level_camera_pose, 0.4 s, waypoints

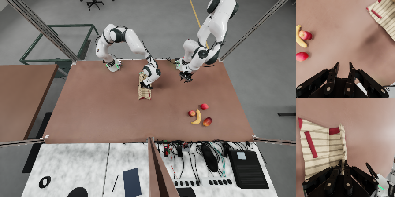R -75 962 521, -51 86 0, -86 -51 0, 12. L 393 797 506, 0 100 0, -72 0 69, 39. Camera 1040, 0 94 35, 100 0 0
R481741380449586500414449500012 L598699377500600500428500569039

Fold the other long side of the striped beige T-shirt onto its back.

R481740381449586500414449500000 L598699376500600500427500569038
